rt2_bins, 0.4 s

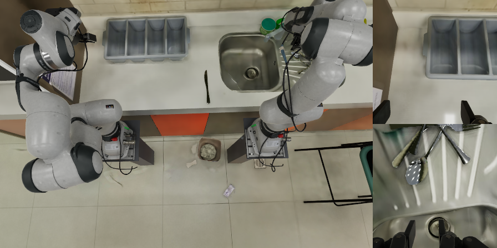R 463 -601 134, 0 -3 -100, -99 15 0, 33. L 343 477 381, 45 0 -89, 2 -100 1, 89. Camera -291 13 1241, 26 1 -96, -2 -100 -1

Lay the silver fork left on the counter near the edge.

0 133 85 109 130 128 94 161 128 128 128 128 128 128 0
